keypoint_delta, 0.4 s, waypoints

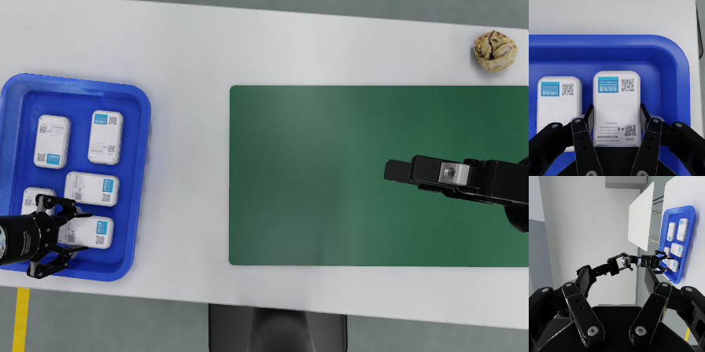R 125 328 11, -98 7 18, 7 100 0, 76. L -352 665 -98, 34 94 -4, -11 0 -99, 60. Camera 695, -1 100 1, 100 1 0

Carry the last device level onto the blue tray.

R500500500500504500500495500 L500515500501500511499500489
